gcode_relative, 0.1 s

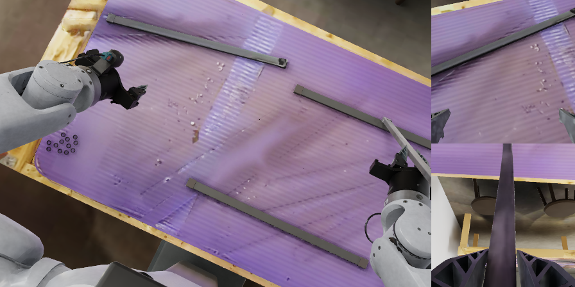R 437 -266 298, 79 5 -61, -5 100 1, 20. L 351 303 236, 54 -14 -83, -26 -96 -1, 83. Camera 130 -3 1247, 17 8 -98, 43 -90 0

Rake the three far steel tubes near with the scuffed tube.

T1 G91 G1 X-1.0 Y-0.2 Z0.5 A0.0 B0.1 C0.0 S0.0
